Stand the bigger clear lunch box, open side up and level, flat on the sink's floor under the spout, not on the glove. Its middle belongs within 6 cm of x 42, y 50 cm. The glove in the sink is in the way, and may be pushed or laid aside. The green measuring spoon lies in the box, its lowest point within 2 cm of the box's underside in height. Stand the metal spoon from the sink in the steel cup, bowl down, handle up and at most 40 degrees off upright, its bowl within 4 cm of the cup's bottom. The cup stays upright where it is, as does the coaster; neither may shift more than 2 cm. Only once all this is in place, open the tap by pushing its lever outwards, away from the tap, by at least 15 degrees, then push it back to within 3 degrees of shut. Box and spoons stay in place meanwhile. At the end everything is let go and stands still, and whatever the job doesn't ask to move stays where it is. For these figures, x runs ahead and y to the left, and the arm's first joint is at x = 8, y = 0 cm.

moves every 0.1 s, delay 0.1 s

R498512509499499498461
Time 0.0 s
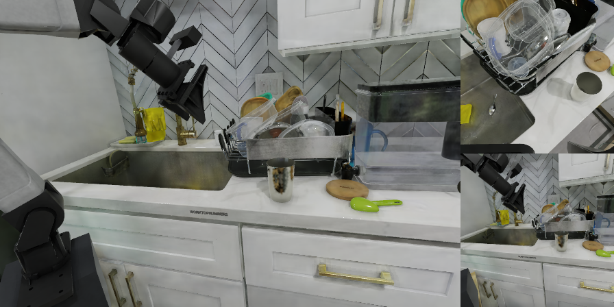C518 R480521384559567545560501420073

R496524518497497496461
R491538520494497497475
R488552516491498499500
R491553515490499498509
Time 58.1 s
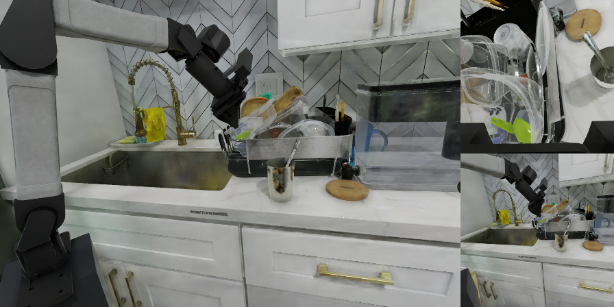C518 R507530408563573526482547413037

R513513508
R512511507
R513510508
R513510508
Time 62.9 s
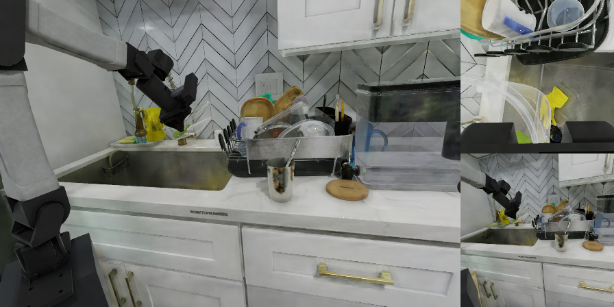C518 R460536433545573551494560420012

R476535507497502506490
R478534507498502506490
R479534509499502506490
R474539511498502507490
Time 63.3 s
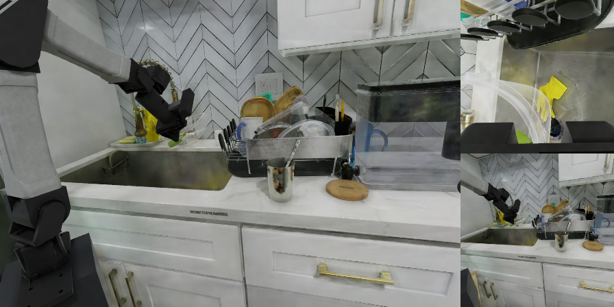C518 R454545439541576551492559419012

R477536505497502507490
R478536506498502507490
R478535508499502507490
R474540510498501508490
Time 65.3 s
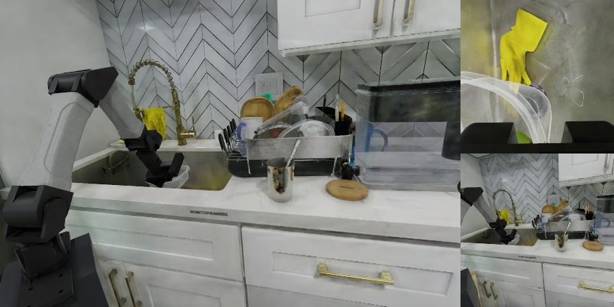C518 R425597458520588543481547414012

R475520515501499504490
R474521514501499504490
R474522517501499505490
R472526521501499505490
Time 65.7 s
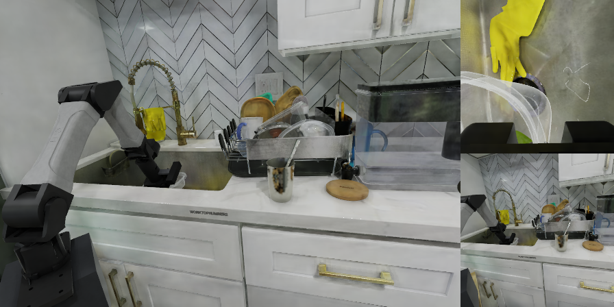C518 R418606463517589543481545413012

R475521515501499504490
R476521512501499504490
R478520513501500504490
R479520515501500504490
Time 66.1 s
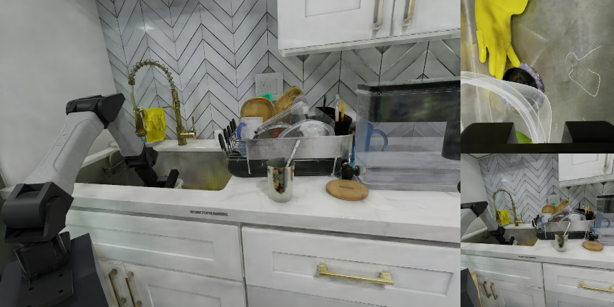C518 R413615467514590542482544412012

R481515511501500504490
R484513507501500503490
R488512505
R489511505
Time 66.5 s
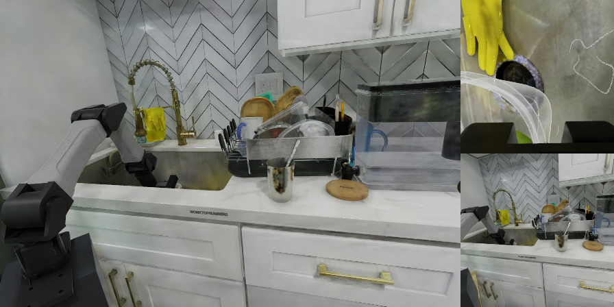C518 R409621470512590542481544412012

R490508504
R490507503
R491505504
R492506504
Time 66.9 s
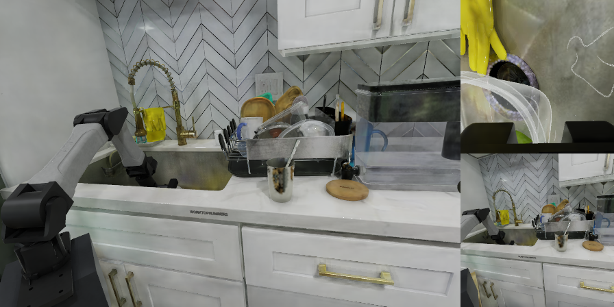C518 R409625470512590542481543412012

R492507503
R492507503
R492505501
R492504499
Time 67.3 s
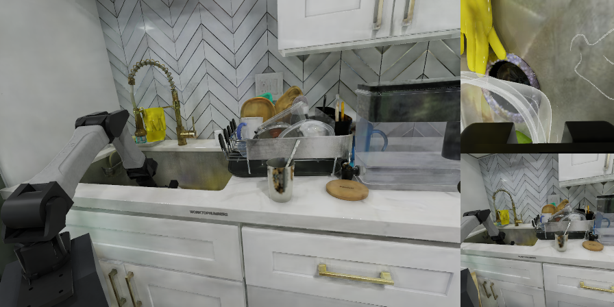C518 R409627471512590543480545413012

R492503498
R492503498
R492503498
R492503498
R493503498
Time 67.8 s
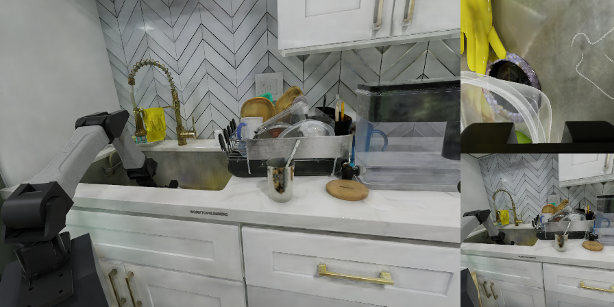C518 R408627472512589543480545413012

R495503498
R497503498
R499502498
R500502498
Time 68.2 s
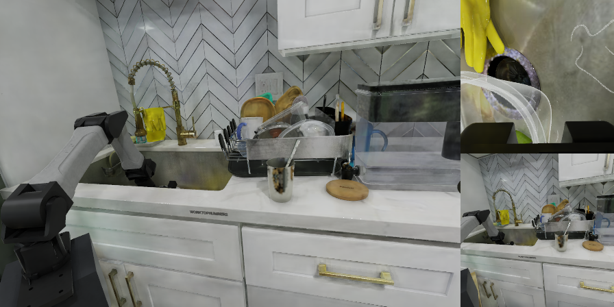C518 R407627472511589544480545413012

R500502498
R499502498
R500502498
R500502498
R500502498
R500502498
R500502498
R500502498
R500502498499499501529
R500501498499499501529
R500501499499499500526
R502496502
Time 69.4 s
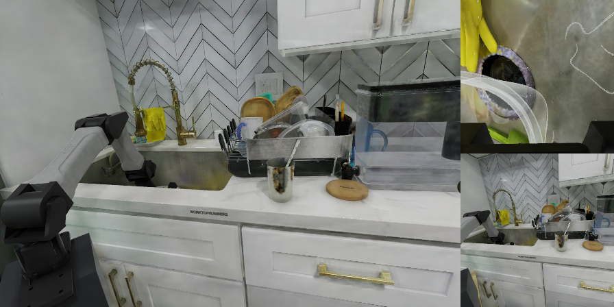C518 R406629470510590542480543412042

R502493505
R502493505
R502493505
R502493505
R502493505
R501493505
R499482499
R498470494
R501460491503499498500
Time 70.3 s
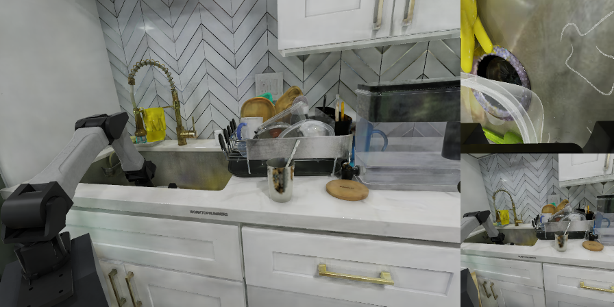C518 R406628468510591541481542411041

R502453495505498495500
R507454501507494491500
R512458504508492486500
R517463505508489482500
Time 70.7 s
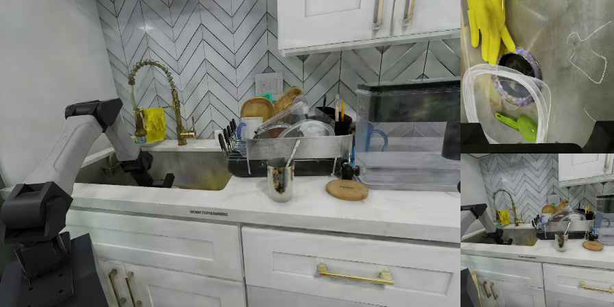C518 R407616468512588545485547413041

R521466505508488479500
R524466506508487478500
R527465507508487477500
R529463508507487476500
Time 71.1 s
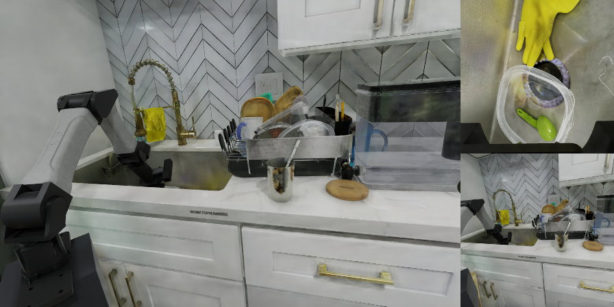C518 R411606472520580556506556418041

R534461508507488476500
R538460508508488475500
R539459508508488475500
R539460507506488475500
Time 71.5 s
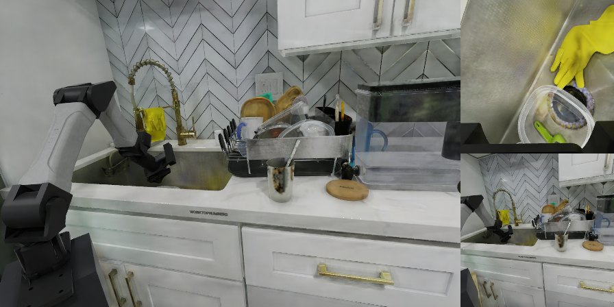C518 R419594477528568568530561427041

R538460506506488476500
R538458507506487476500
R538456508506487476500
R536456509506486476500
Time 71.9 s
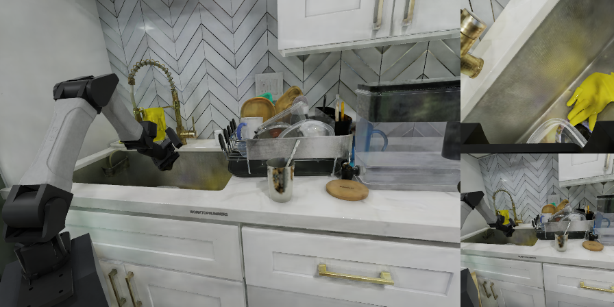C518 R430582482533554577553557437041

R533454512507485477500
R529451515508485477500
R527447520510485476500
R523444523511486476500
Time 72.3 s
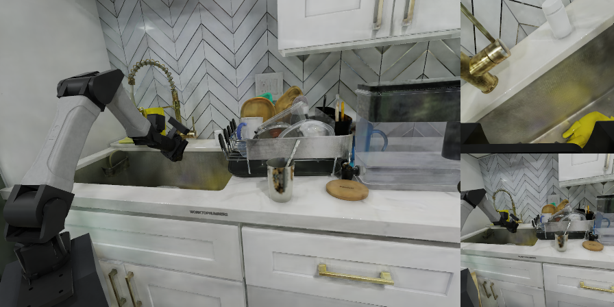C518 R441573485534543584572546448041

R521444523511486476500
R518449522510487475500
R516454522510488475500
R512461522509489475500
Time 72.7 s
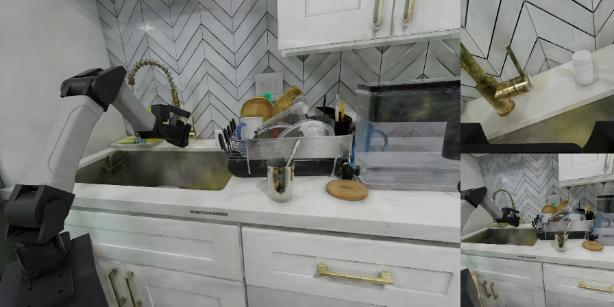C518 R448557493529523593589530464041

R508471522507490475500
R503483523505492475500
R500495523504493475500
R499508515501495482500
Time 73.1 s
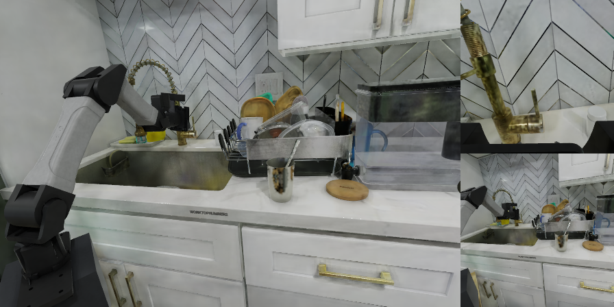C518 R450544500526506596596512474041

R500514508498497489500
R498513504498498495500
R498508504
R498507503
